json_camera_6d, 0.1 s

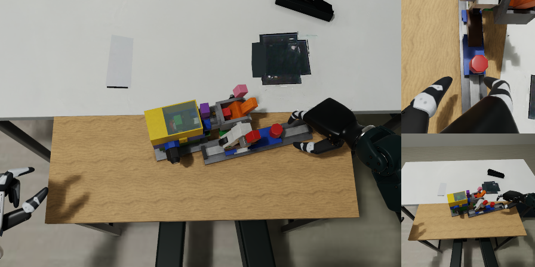R 213 -2 963, -56 26 79, -20 -96 17, 42, tips 9 66 189, 25 126 187, 7 87 132, -14 98 127, -34 112 121. L -308 89 796, 84 -52 16, -46 -83 -31, 38, tips 10 97 185, 0 141 196, 15 94 146, 37 102 140, 57 114 131. Camera 1017, 0 -29 -96
{"right": {"position": [0.213, -0.002, 0.963], "rotation": [-0.806, 0.060, -0.589, -0.199, -0.965, 0.174], "gripper": 0.042, "thumb": [0.009, 0.066, 0.189], "index": [0.025, 0.126, 0.187], "middle": [0.007, 0.087, 0.132], "ring": [-0.014, 0.098, 0.127], "little": [-0.034, 0.112, 0.121]}, "left": {"position": [-0.308, 0.089, 0.796], "rotation": [-0.299, -0.184, 0.936, -0.460, -0.832, -0.311], "gripper": 0.038, "thumb": [0.010, 0.097, 0.185], "index": [0.000, 0.141, 0.196], "middle": [0.015, 0.094, 0.146], "ring": [0.037, 0.102, 0.140], "little": [0.057, 0.114, 0.131]}}

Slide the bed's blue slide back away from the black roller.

{"right": {"position": [0.195, -0.012, 0.969], "rotation": [-0.820, 0.087, -0.565, -0.236, -0.952, 0.195], "gripper": 0.048, "thumb": [0.009, 0.066, 0.189], "index": [0.025, 0.125, 0.187], "middle": [0.007, 0.087, 0.132], "ring": [-0.014, 0.098, 0.127], "little": [-0.034, 0.112, 0.121]}, "left": {"position": [-0.308, 0.089, 0.796], "rotation": [-0.297, -0.185, 0.937, -0.461, -0.831, -0.310], "gripper": 0.042, "thumb": [0.010, 0.098, 0.185], "index": [0.000, 0.140, 0.196], "middle": [0.015, 0.094, 0.146], "ring": [0.037, 0.102, 0.140], "little": [0.057, 0.114, 0.131]}}
